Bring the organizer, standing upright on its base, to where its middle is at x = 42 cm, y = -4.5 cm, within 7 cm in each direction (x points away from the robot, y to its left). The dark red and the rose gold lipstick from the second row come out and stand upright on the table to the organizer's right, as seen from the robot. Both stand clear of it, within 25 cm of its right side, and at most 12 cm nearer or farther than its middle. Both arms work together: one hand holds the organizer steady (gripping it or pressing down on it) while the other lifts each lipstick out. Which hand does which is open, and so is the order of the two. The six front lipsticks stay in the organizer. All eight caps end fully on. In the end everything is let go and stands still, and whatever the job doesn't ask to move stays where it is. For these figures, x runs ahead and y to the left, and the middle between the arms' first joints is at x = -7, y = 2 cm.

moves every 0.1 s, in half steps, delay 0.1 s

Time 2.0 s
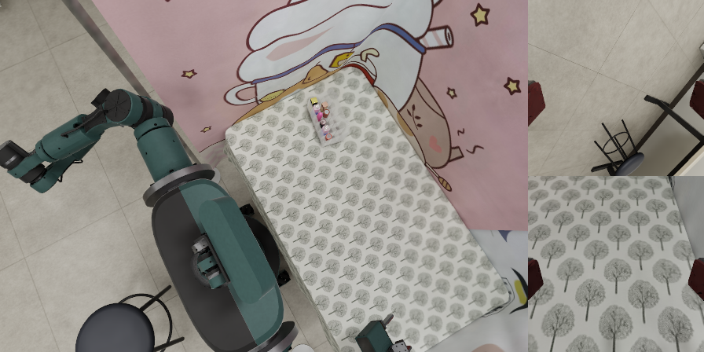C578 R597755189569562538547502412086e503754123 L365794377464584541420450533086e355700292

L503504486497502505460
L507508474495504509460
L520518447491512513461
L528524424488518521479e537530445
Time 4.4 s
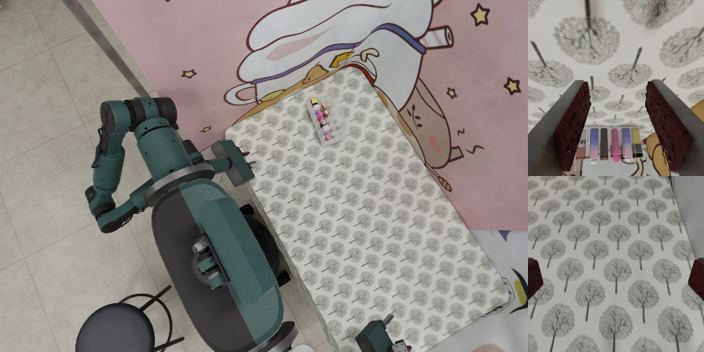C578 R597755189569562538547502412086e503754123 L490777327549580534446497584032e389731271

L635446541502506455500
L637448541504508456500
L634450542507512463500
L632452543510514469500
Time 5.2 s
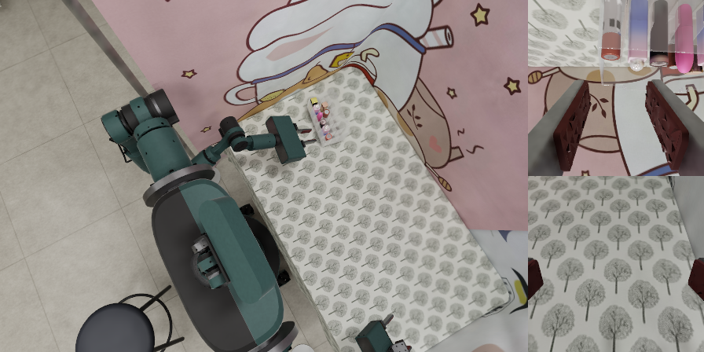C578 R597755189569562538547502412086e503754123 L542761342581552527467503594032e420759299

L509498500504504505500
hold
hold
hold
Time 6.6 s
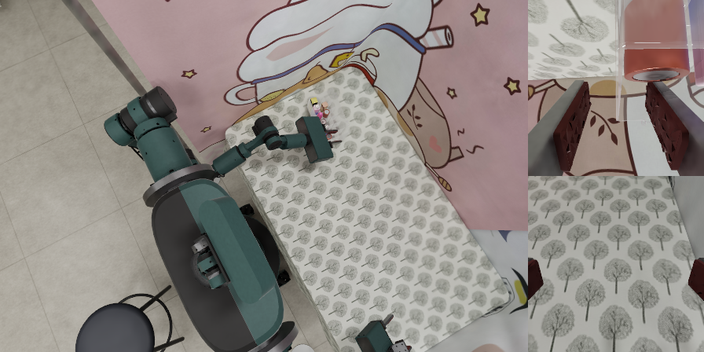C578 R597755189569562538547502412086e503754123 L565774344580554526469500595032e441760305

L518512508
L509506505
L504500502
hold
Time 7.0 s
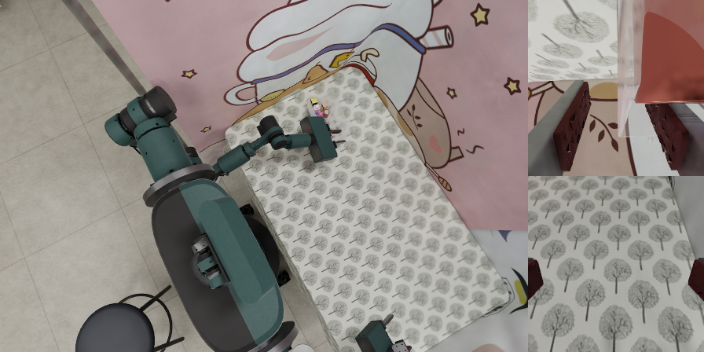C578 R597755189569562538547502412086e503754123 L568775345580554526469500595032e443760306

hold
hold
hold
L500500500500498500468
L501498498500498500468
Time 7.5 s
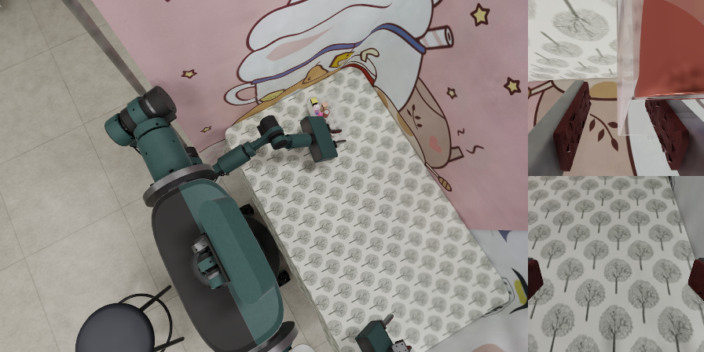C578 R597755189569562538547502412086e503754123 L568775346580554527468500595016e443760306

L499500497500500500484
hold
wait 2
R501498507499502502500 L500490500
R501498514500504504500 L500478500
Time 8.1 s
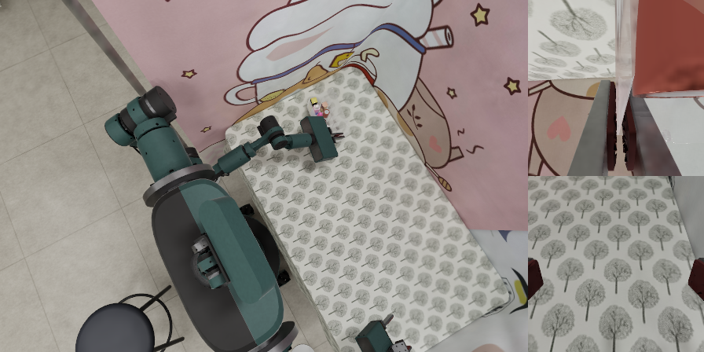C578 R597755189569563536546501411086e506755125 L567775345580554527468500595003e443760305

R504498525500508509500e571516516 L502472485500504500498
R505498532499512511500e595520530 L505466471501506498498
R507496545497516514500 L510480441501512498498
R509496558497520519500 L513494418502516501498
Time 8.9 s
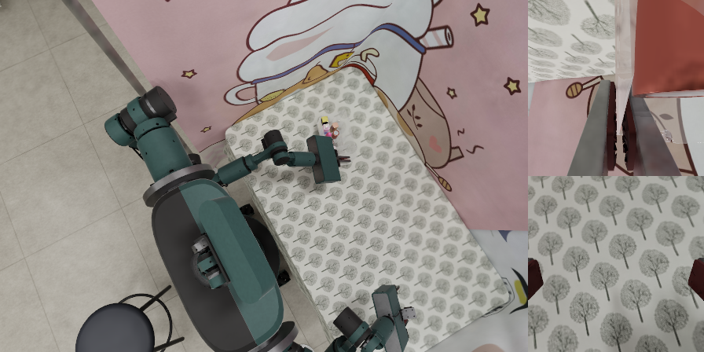C578 R600755211556581516517507402086e538759168 L571770319583554513484501599003e444758299

R508490598497530530500 L516498388503522499498
R504492600497530530500 L516498388502522501498
R498492604496528528500 L516498388500522500498
R491494607497524526500 L516496388501522498498
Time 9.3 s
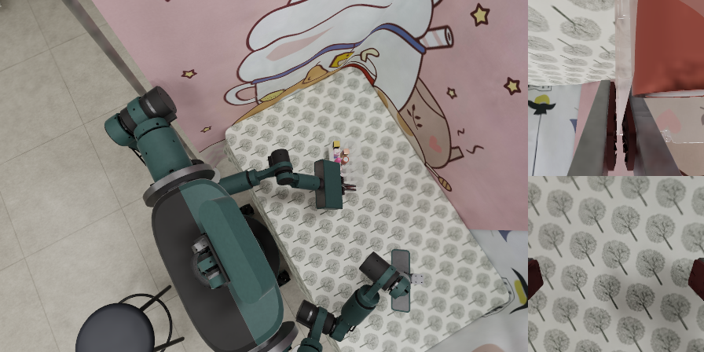C578 R602754235536593500488504401086e546744199 L575770291584555497503501600003e445755292

R478496614499520522500 L516496388501520498498
R469496618498518520500 L517496386501522498498
R458500616498512512500 L516496388501522498498
R450500616499506506500 L515496390500520500498
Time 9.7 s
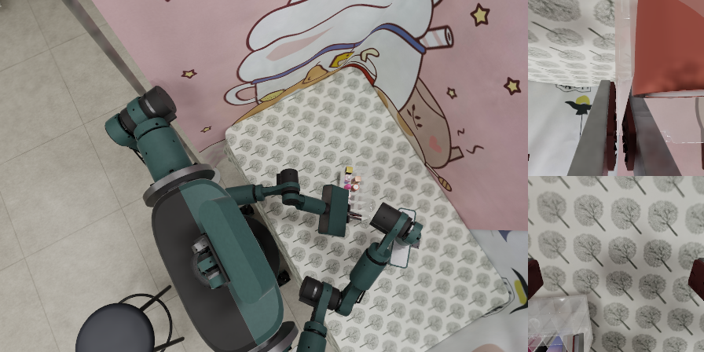C578 R596753260522597495473501404086e546730216 L578770266583554484518501598003e449752288

R451500596 L514494405502518501498
R457500577 L513494423503516499498
R471500553 L510494448501510498498
R483500532 L506496469501506498498
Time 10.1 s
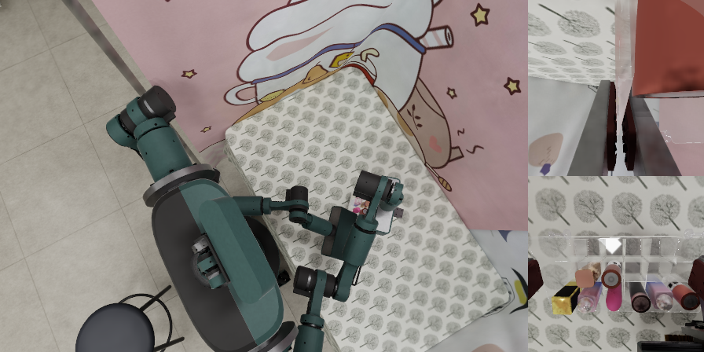C578 R586754278520598495473500404086e543721224 L581770249580555475529501596003e453749285

R492500514 L503498486
hold
hold
hold
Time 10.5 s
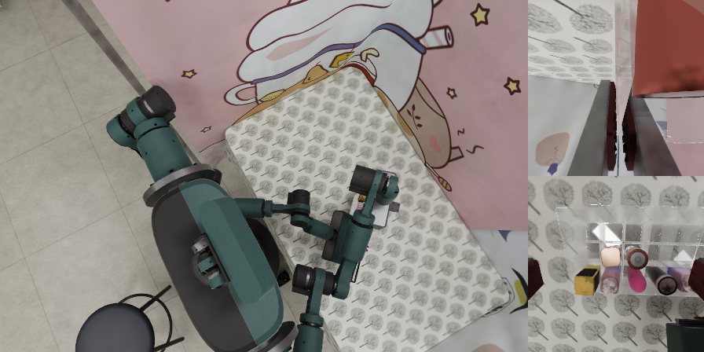C578 R586754279520598494473500404086e542719226 L581770248580555475530501595003e454749284

hold
hold
hold
R500510500500500500460 L500508500
R500518500500500500460 L500518500
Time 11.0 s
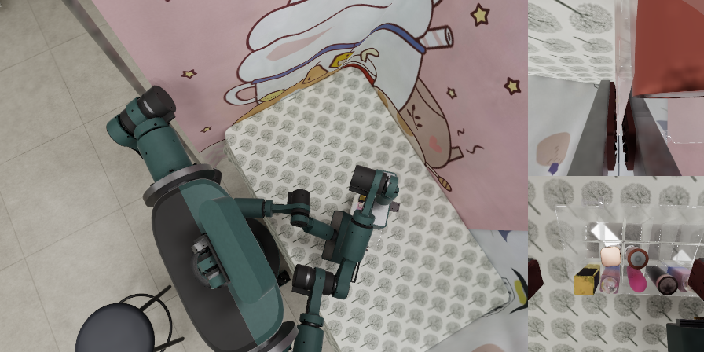C578 R586754279520598494473500404078e542719226 L581770248580554474530500595003e454749284

R500524500500500500463 L500522500
R500526500500500500481 L499520502
R501524498 L499518502
R500522500 L500518500
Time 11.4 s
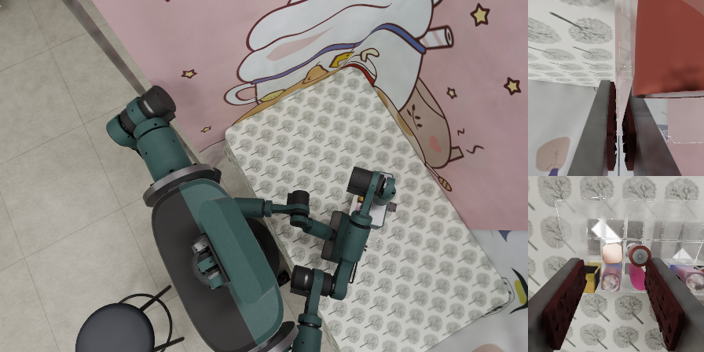C578 R585760280520598495473500404033e541721225 L581775248580554474530500595003e454750285

R500512500e508504493 L500510500
Re512502495
hold
hold
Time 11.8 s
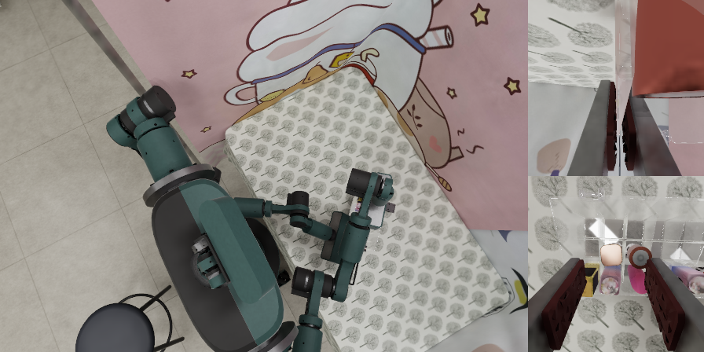C578 R586761280520598494473500404033e542722223 L581775248580554474531500595003e453750286

hold
R504516502501494507500
R504532505503490515500
R505542503504492514500
R505550503503494511500
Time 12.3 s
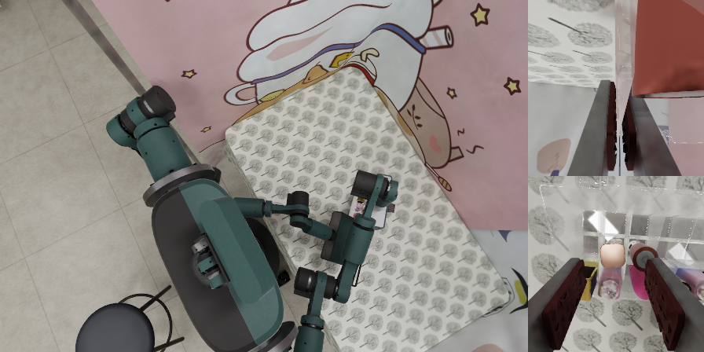C578 R586766280514599497477500403033e543723223 L581775248580554474531500595003e453750286

R502536501502496505500
R501520498
R500510500
hold
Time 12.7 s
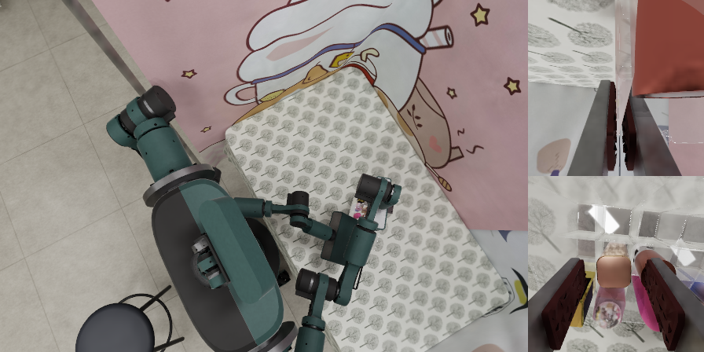C578 R586773280510599498479500402033e544725221 L581775248580554474531500595003e453750286

hold
hold
R500500500500500500494
R500500500500500500494
R500500500500500500488
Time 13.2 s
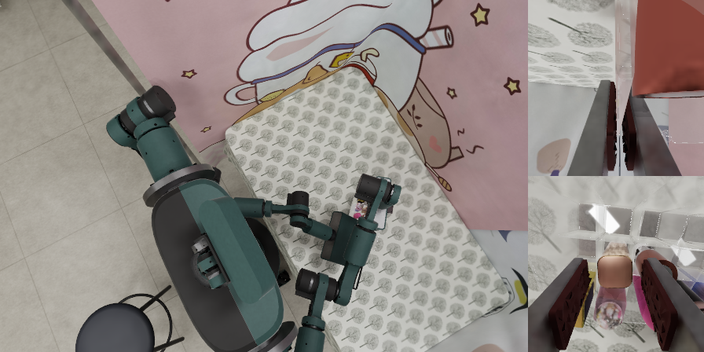C578 R586773280510599498479500402028e544725221 L581775248580554474531500595003e453750286

R500500500500500500488
R500500500500500500488
R500500500500500500494
R500500500500500500494
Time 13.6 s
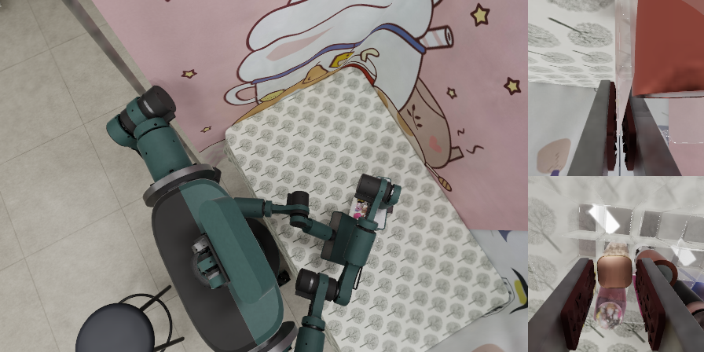C578 R586773280510599498479500402023e544725221 L581775248580554474531500595003e453750286

R500488500500500500494
R500476500500500500504
R499452497
R499428497503500499500
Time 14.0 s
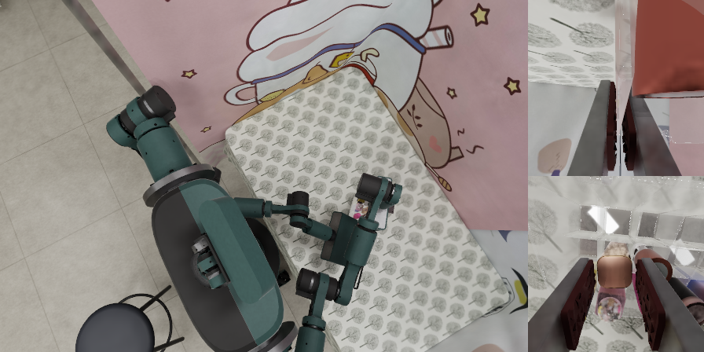C578 R586768280510599497479499402023e545724222 L581775247580554474531500595003e453750286

R498422495511500497500
R498422492516500495500
R498446492514500496500
R498468492511500497500
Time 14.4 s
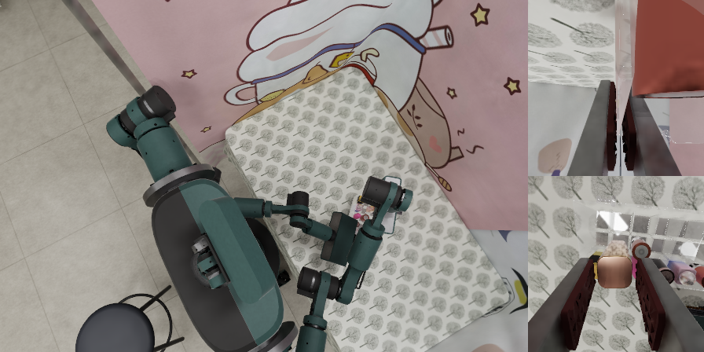C578 R586752279513599508479510403023e545723222 L581775247580554474531500595003e453750286

R497486496
hold
hold
hold
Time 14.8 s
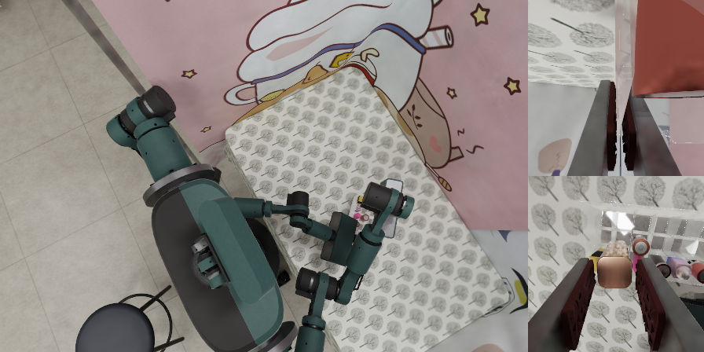C578 R586750278513599510480512403023e545724222 L581775247580554474531500595003e453750286

R504494489
R505488478497500501500
R512476449495500502500
R517468425
R522478407495500502500
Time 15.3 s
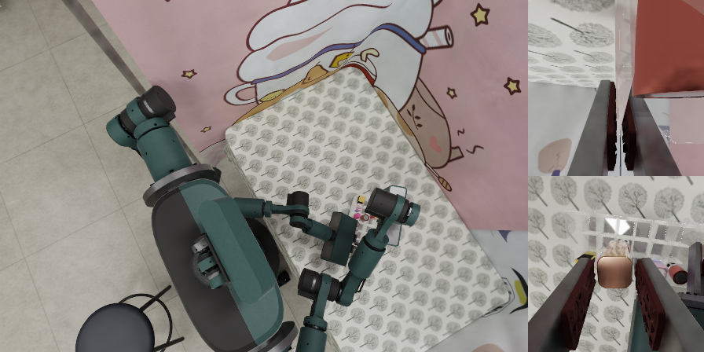C578 R588745268513599507480510402023e547726219 L581775247580554474531500595003e453750286

R523492392492500502500
R526498386495502502500
R525500388495502502500
R525504388495502502500
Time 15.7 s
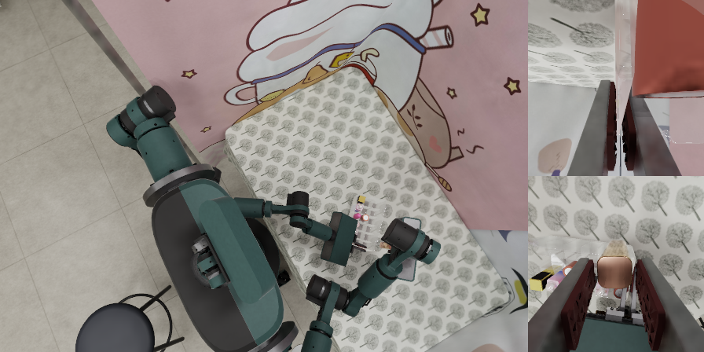C578 R593744244512599502480504402023e553731212 L581775247580554474531500595003e453750286

R524506390495500502500
R520528410495500502500
R516548434495502502500
R508578461
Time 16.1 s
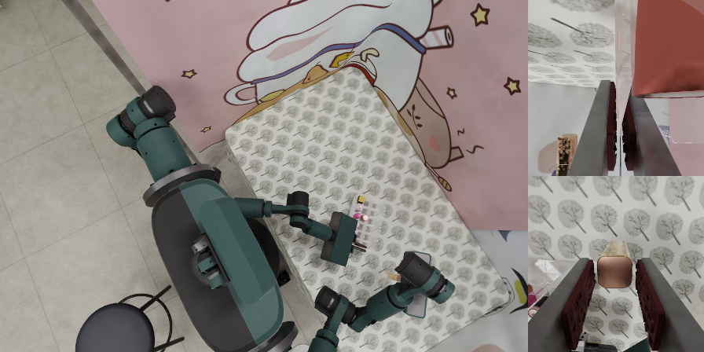C578 R597748226511599498480501402023e557738203 L581775247580554474531500595003e453750286

R502602483
R499592493
R497576496
R499550497
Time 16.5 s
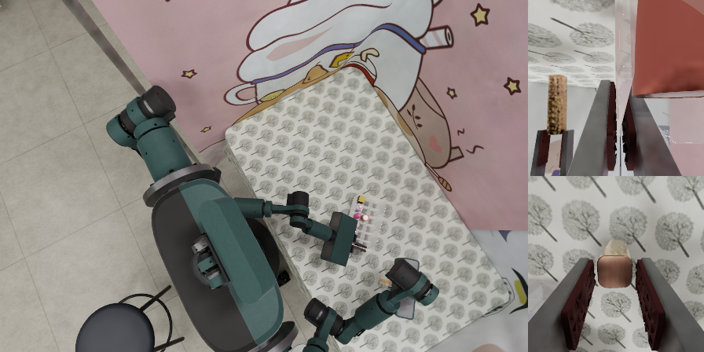C578 R598767222510599498479500402023e550748193 L581775247580554474531500595003e453750286

R499528497
R500520500
R502514501
R500508500
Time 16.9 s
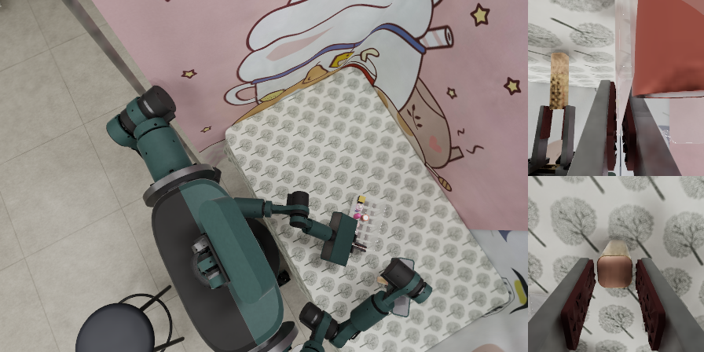C578 R598773222510599498479500402023e547751190 L581775247580554474531500595003e453750286

hold
hold
hold
R500500500500500500516
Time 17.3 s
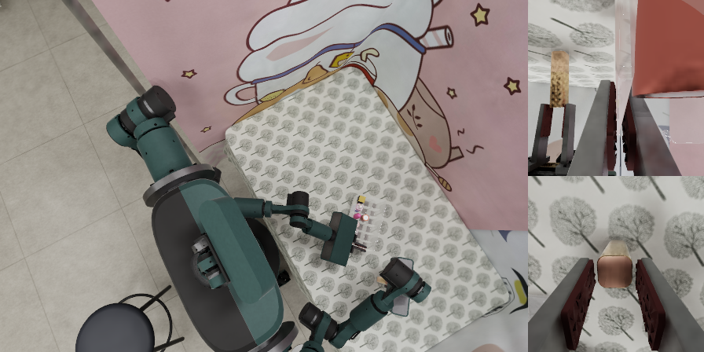C578 R598773222510599498480500402023e547751190 L581775247580554474531500595003e453750286

R500500500500500500516
R500502500500500500507
hold
hold
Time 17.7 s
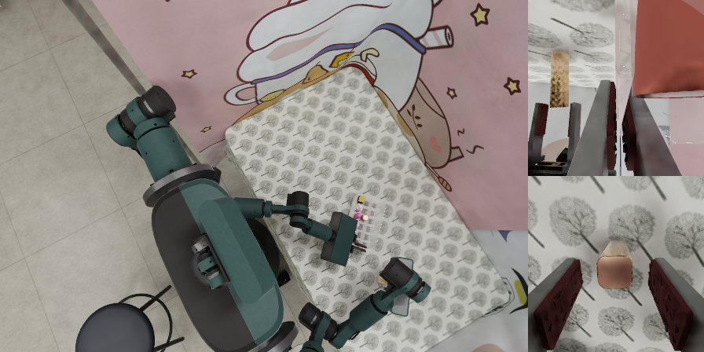C578 R598774222510599498480500402038e547751190 L581775247580554474531500595003e453750286

hold
R500486500
R500470500
R498450512
R495436522
R487454552500504500500
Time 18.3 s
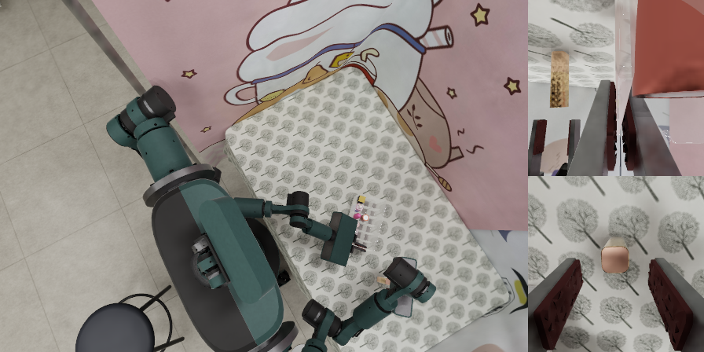C578 R597765224510599497479499402038e549747196 L581775247580554474531500595003e453750286

R480476582
R471488605502504501500
R465498620502506501500
R464500624502506501500
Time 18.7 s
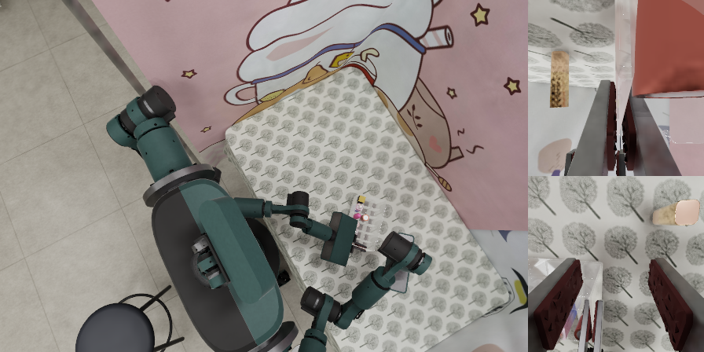C578 R591762245509600497474500403038e547739207 L581775247580554474531500595003e453750286

R465498625502506501500
R470504609499504502500
R474510593499504502500
R481536563503502504500
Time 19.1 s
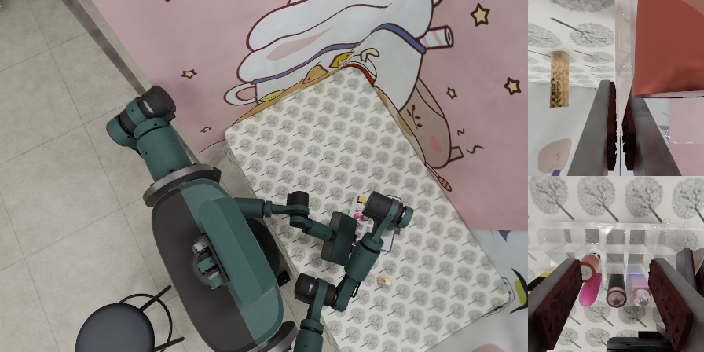C578 R586763267508600497470499404038e544731217 L581775247580554474531500595003e453750286

R489560533503500506500
R494556511502502505500
R499540502500502504500
R500528500
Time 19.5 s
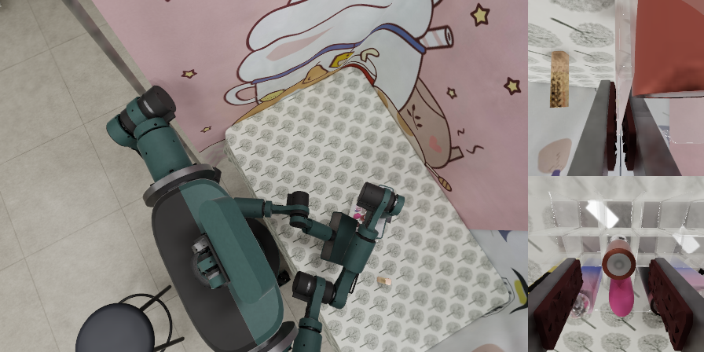C578 R584774274504600498469500405038e542730218 L581775247580554474531500595003e453750286

R500520500
R500512500
hold
hold
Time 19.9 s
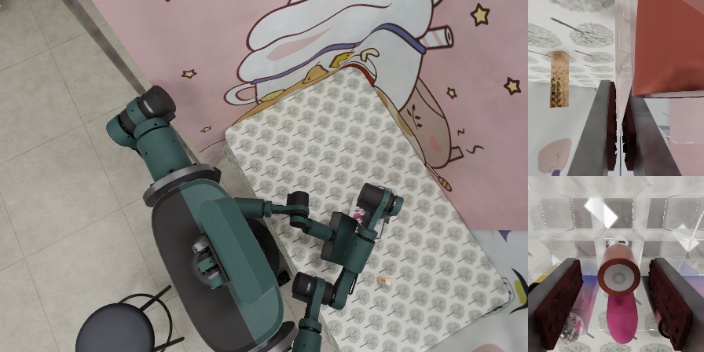C578 R584776274504600499469500405038e542730218 L581775247580554474531500595003e453750286

hold
R500500500502500501494
R500500500502500501494
R500500500500500500488
R500498500500500500488
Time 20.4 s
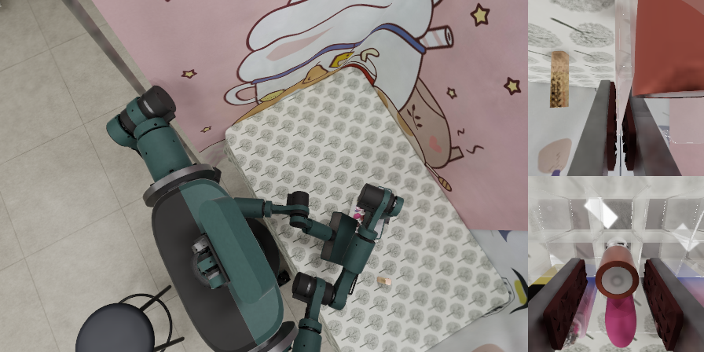C578 R584776274504600499469500405025e542731218 L581775247580554474531500595003e453750286

R500500500500500500488
R500500500500500500488
R500500500500500500488
R500500500500500500494
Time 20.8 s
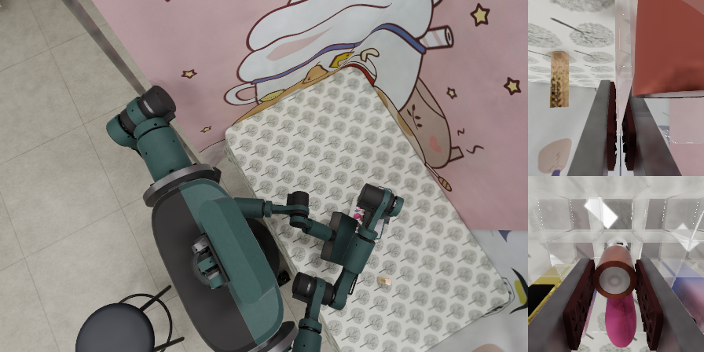C578 R584776274504600499469500405021e542731218 L581775247580554474531500595003e453750286

R500500500500500500494
R500488500500500500494
R500476500500500500504
R498450499
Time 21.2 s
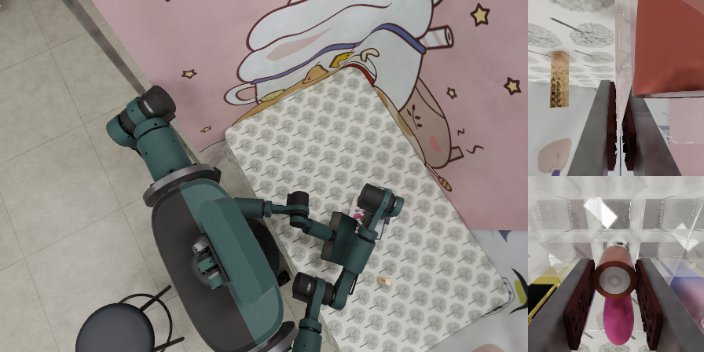C578 R584775273503600498469499405021e543730218 L581775247580554474531500595003e453750286

R498426499503498499500
R499420497508500498500
R498422492511500497500
R496446491511500497500
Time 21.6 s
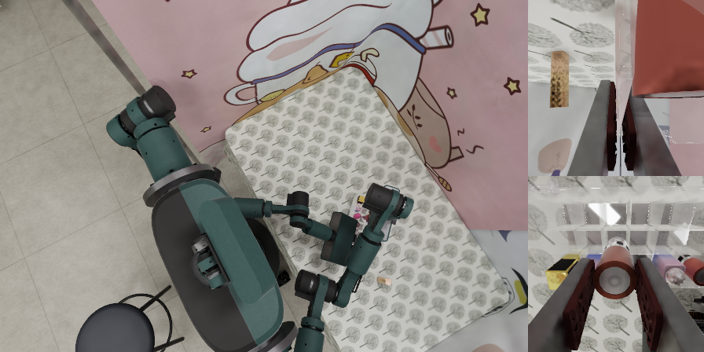C578 R584758272505600503469504405021e544727220 L581775247580554474531500595003e453750286

R497468494508500498500
R499486497
hold
hold
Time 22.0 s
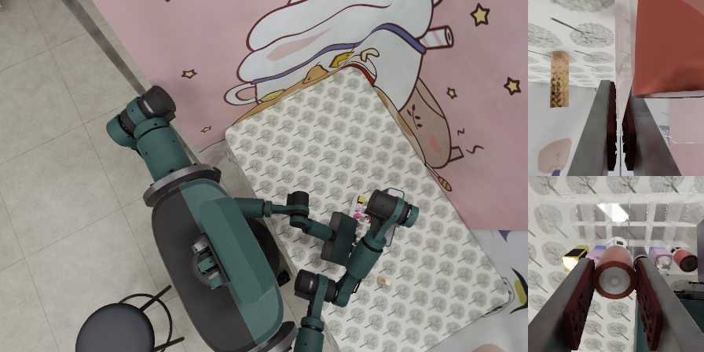C578 R583754272506600507469508405021e544727220 L581775247580554474531500595003e453750286

hold
R506494489
R510488478
R521478454497500501500
R530468434495500502500
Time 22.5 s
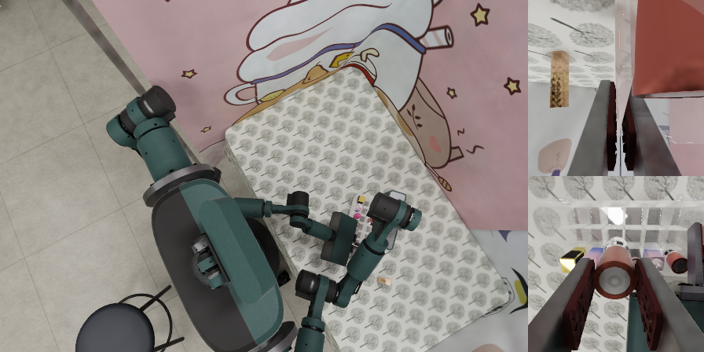C578 R584752268505600506470508405021e545727219 L581775247580554474531500595003e453750286

R538478414495500502500
R546490400495500502500
R544500403493502501500
R540506410493502501500
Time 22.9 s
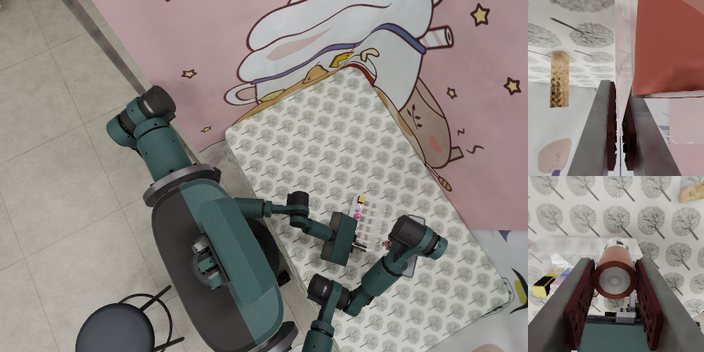C578 R594748246505600501470502405021e553731213 L581775247580554474531500595003e453750286

R529532436
R518554460497502501500
R508582482
R501602494
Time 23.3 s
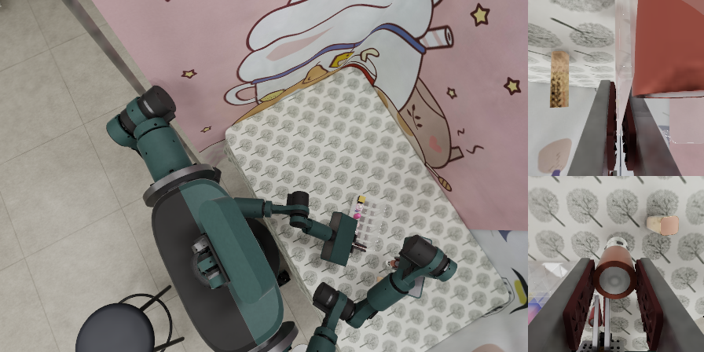C578 R599756237504600499469500405021e555736206 L581775247580554474531500595003e453750286

R497590496
R498570499
R498546499
R501526498
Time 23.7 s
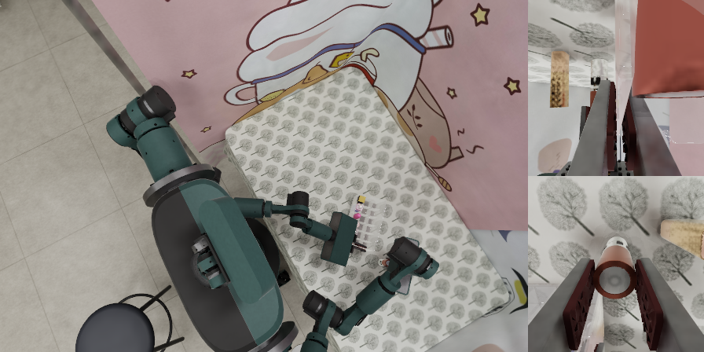C578 R598774237503600499469500405021e549744199 L581775247580554474531500595003e453750286

R500518500
R500516500
R500510500
hold
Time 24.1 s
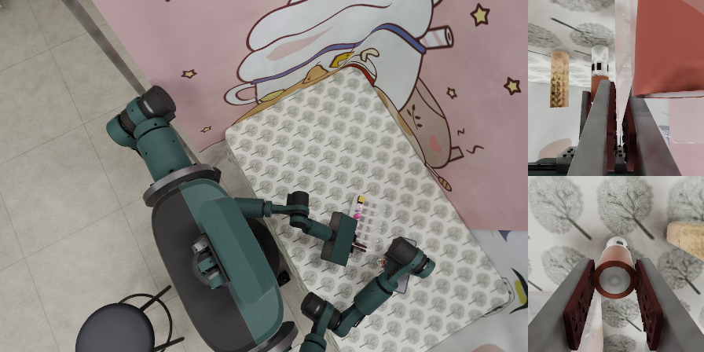C578 R599777237504600499469500405021e548746198 L581775247580554474531500595003e453750286

hold
hold
R500500500500500500517 L500500500500500500524
R500500500500500500517 L500500500500500500524
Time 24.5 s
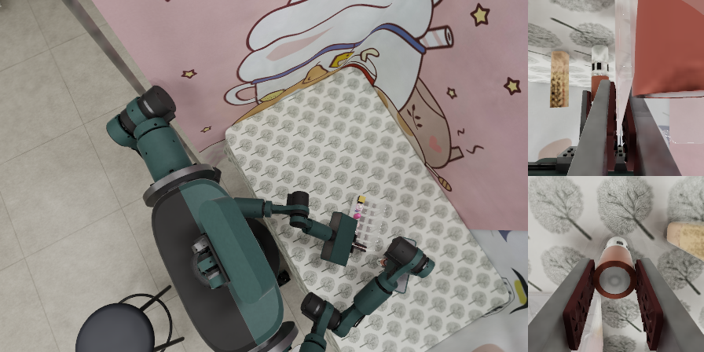C578 R599777237504600499469500405030e548746198 L581775247580554474531500595012e453750286

R500500500500500500508 L500500500500500500514
hold
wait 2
R500488500 L492494502
R500478500 L485486503
